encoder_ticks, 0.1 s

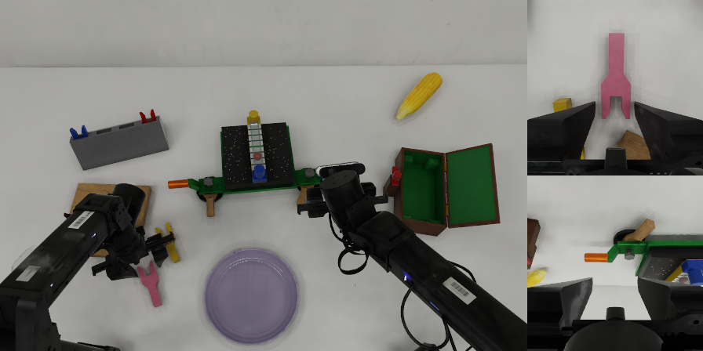R joints 35 78 59 -27 21 20, 345 -147 132, 71 7 -70, -10 100 0, 53. L joints -7 89 54 -62 5 -31, 212 256 14, -15 -8 -99, -41 91 -1, 48. Camera -18 -20 885, 47 2 -88, 1 -100 -2
2444,2940,2717,1735,2291,2273,53,1972,3061,2659,1341,2110,1700,48

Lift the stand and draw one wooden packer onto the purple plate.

2444,2940,2717,1735,2291,2273,54,1972,3057,2657,1328,2105,1699,50
